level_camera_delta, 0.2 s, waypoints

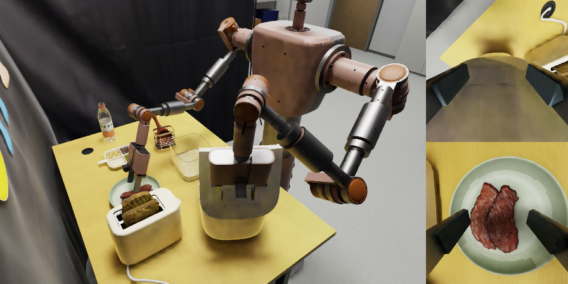R -326 779 832, -23 91 -34, -52 18 83, 78. L 64 530 526, 0 98 21, -100 0 -3, 78. Camera 847, 0 56 83, 100 0 0

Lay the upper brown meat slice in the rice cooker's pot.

R495525498501501500500 L500500500
